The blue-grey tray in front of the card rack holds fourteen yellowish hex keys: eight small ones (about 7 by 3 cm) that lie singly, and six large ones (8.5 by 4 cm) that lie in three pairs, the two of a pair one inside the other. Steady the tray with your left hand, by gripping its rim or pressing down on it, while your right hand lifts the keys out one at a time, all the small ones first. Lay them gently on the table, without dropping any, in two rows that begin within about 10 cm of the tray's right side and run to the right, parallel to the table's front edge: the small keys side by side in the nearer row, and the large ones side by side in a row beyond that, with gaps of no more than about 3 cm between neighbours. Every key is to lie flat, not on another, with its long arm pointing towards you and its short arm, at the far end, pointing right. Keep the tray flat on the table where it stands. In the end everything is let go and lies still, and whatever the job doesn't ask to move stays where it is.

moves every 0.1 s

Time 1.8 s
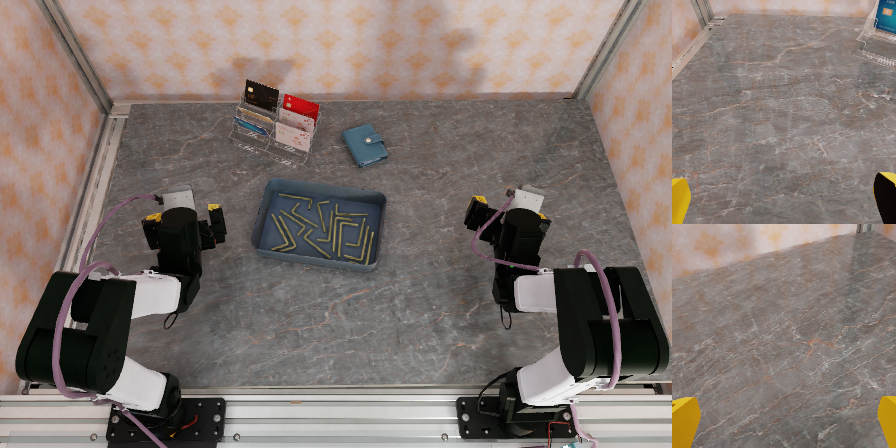C560 R586716386518537591597511476093 L427718384477544586597508522093

R498498500500500500460 L501499500500501500460
R496496500499500500460 L502498500500501500460
R486490498496499500460 L506496498500506500460
R475481498494498500460 L511493497500510500460
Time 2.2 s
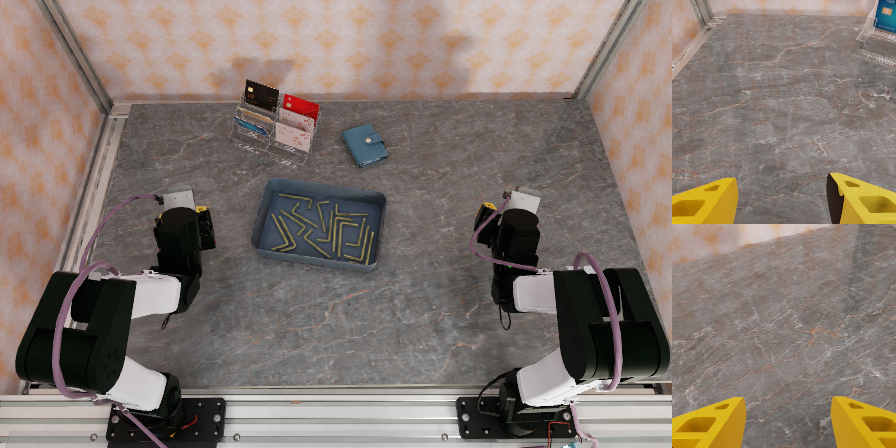C560 R583718385516541590597509478035 L427718384478545587597508521035

R457467497492497500470 L519490495500518499460
R446461496488497500490 L526486493500525499474
R435468489481497499500 L533486491500532498491
R432479483475498498500 L540489489500537498500
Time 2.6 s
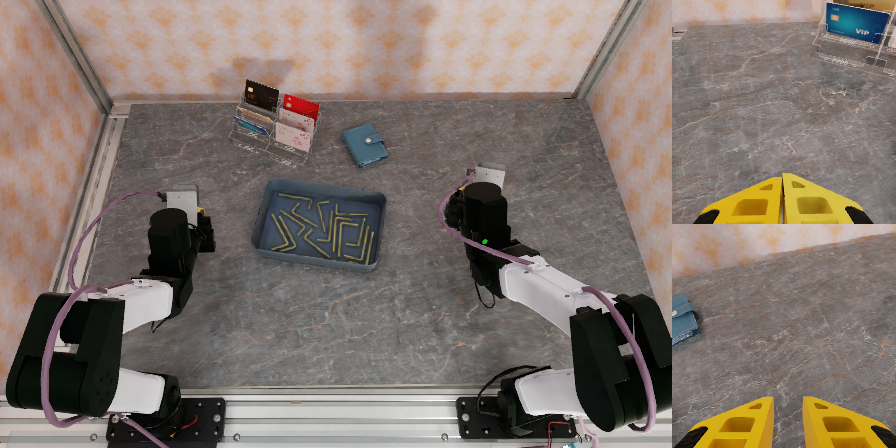C560 R561703386505548588599510489015 L433714383497544590600506501000

R431490477471499496500 L544494487499541499500
R434498475469500495500 L547497485499543499500
R435509474468500493500 L549498483499544498500
R437513473468500492500 L550496483501545498500
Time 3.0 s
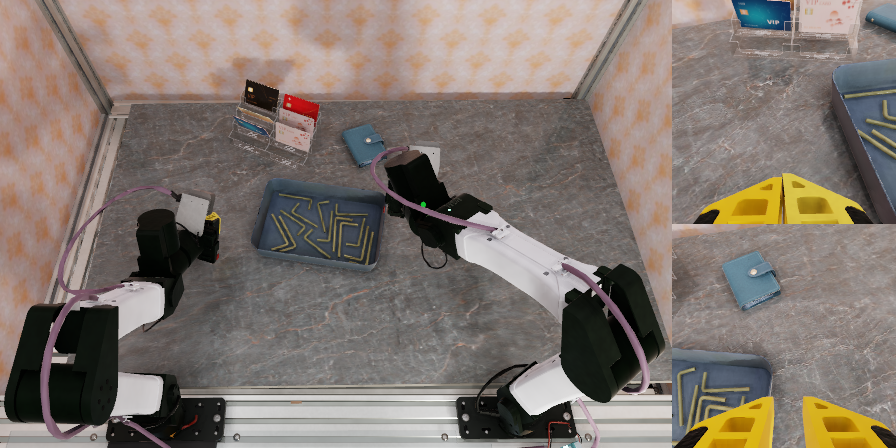C560 R531697383497568574600508497015 L444715379529547583594503465000

R437513473469499492500 L550494485502545497500
R436511474471498492500 L549494487502545497500
R440511474472498493500 L545494488502542496500
R444512472472497494500 L542495487502540496500
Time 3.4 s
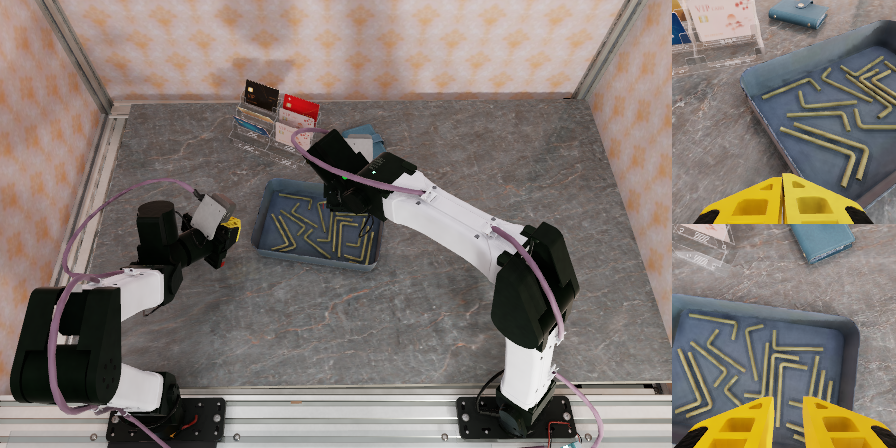C560 R508696381495581558600505501015 L455716376557546568577501436000

R459513473476498493500 L534495487502533496500
R472513475479498493500 L528496488502528497500
R490513477483499493500 L520495489502520497500
R500511481487500493500 L515495492501515497500
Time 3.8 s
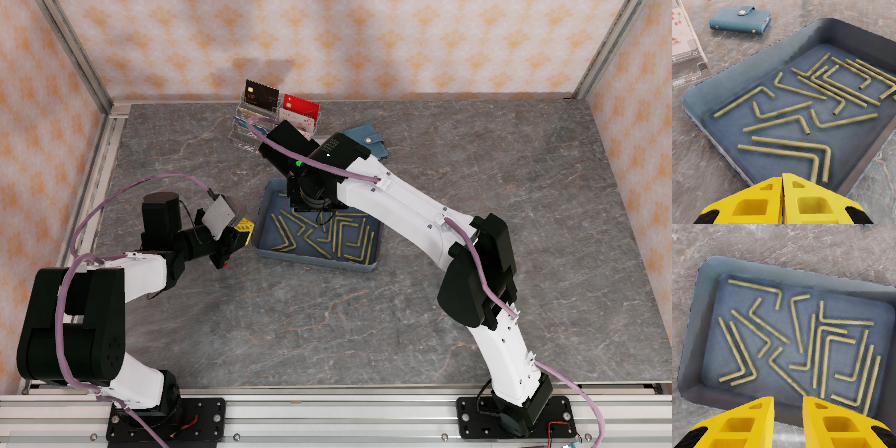C560 R492698378494590543600504505015 L462716374573545552557501418000

R507510484491501494500 L510494494500510497500
R506508488493501495500 L508494497500507497500
R504508491495501496500 L507494498500506497500
R503507492496501496500 L506494498500505497500
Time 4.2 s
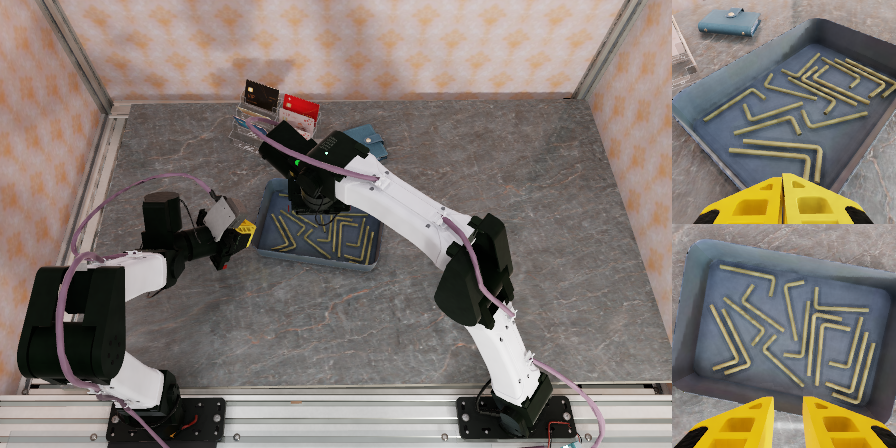C560 R494698376496592540600503504015 L463716373575544549555501416000

R502507493496501496500 L506494498500505498500
R502507493496501497500 L505494499500505498500
R502507494497500497500 L505494499500504498500
R502507493497500497500 L505494499500504497500
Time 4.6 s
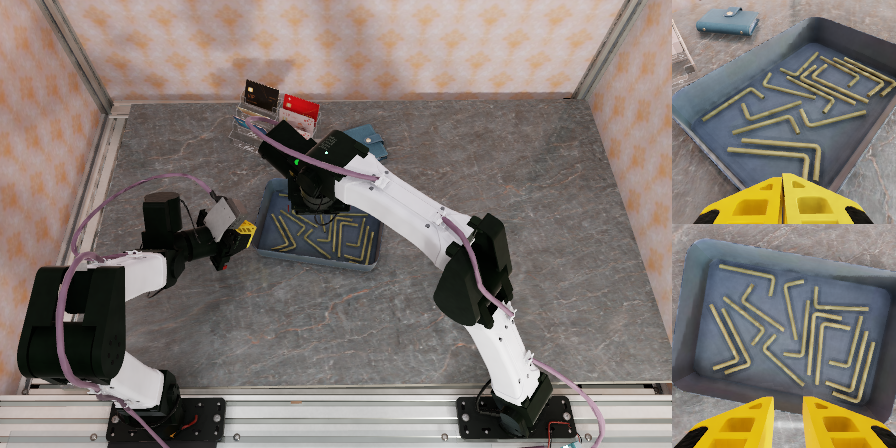C560 R493698376496592539600503504015 L463716372575545549554501416000

R503507494497500496500 L505494499500504497500
R503507493497500496500 L505493499500504497500
R503507493497500496500 L506493499500504497500
R502507494497500497500 L506494499500504497500
R502507493497500497500 L505493499500504497500
R503507493497500496500 L505493499500504497500
R503507493497500496500 L505493499500504497500
R502507494497500497500 L506493499500504497500
R502507493497500497500 L506493499500504497500
R502507493497500497500 L505494500500504498500
R502507493497500496500 L504495500500503498500
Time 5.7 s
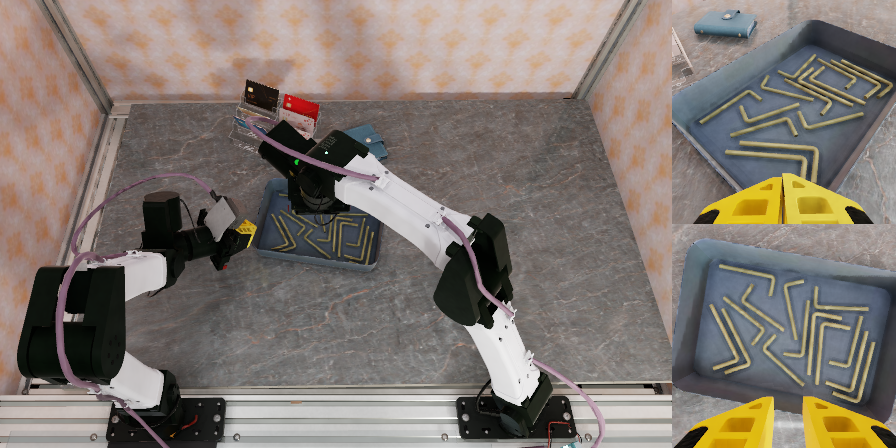C560 R493698376496592539600503504015 L464716372576544548553501415000

R503507493497500496500 L504495500500503498500
R502507494497500497500 L504496499500503498500
R503507494497500497500 L504496499500503498500
R503507494497500496500 L504496499500503498500
R503507494497500496500 L504497500500503498500
R503507494497500496500 L503497500500503498500
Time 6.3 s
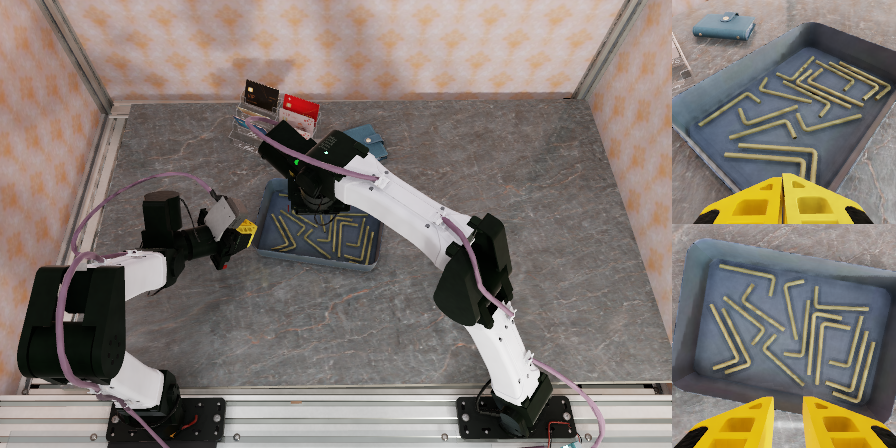C560 R493698376496592539600503504015 L464716372577543548553500415000

R503507494497500496500 L503497500
R503507494497500496500 L502497500
R502506494497500497500 L502497500
R501505496 L502497501
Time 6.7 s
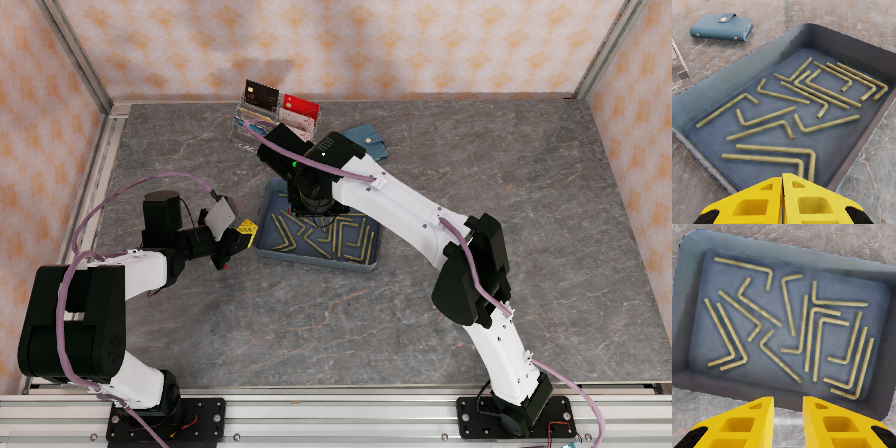C560 R494699375498593538600500504015 L464716372577543547552500415000

R501502498 L502497501
L502497501
L502497501
R498508508501499502500 L502502499
R496516516502497504500 L501507499
R492539530501491504500 L501512498
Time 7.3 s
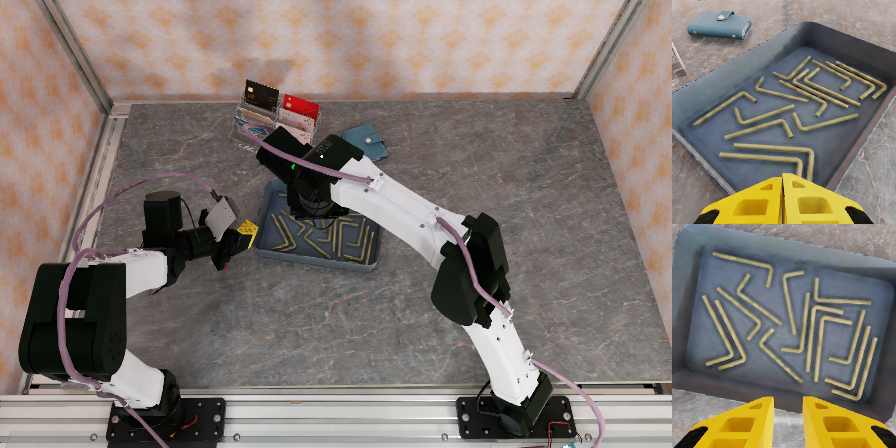C560 R493701375498593537600500505015 L464716372577543546552499414000

R486557542500484505500 L500514497501500500500
R489565550498483503500 L501514496
R493570550496483500500 L500516495
R495552538497486499500 L500517496
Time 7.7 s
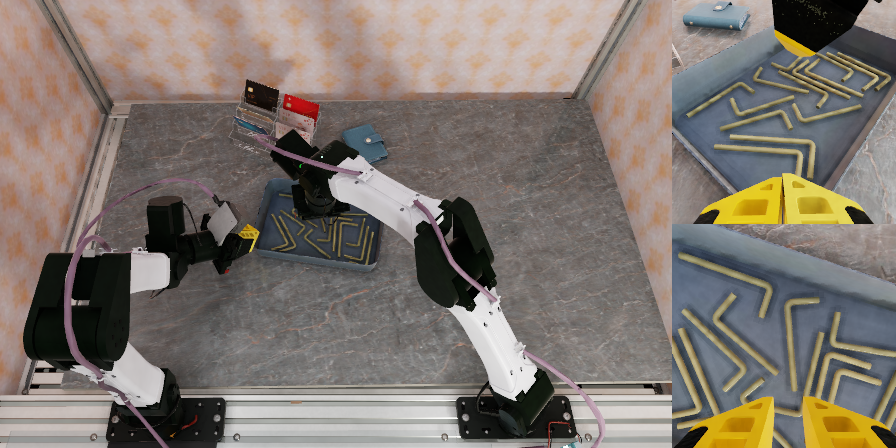C560 R494725387496595530599499517015 L464721372577544546552498414000

R493528532499489502500 L500516497
R491504525502493504500 L500515498
R491495522504495505500 L500515498
R494499514503497504500 L499515497
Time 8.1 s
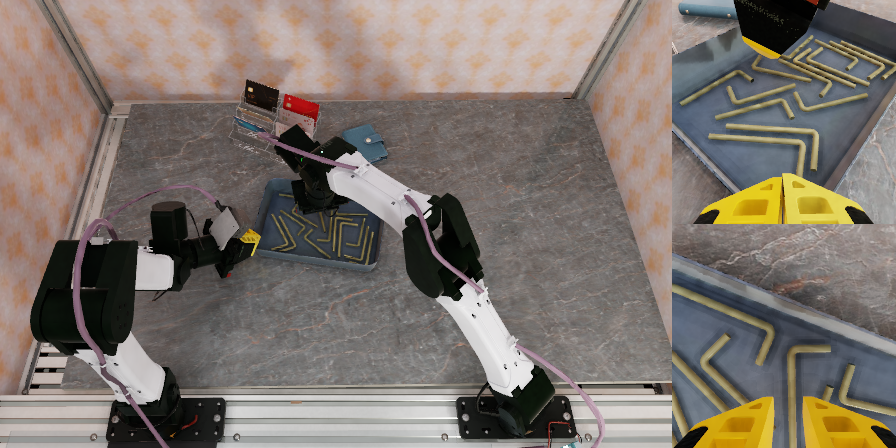C560 R492729394493595529597500522015 L464725372577544546552498414000

R498506508501498502500 L498515496
R497510505 L497516494
R497512503 L496520491
R497510503 L496520490497499501500
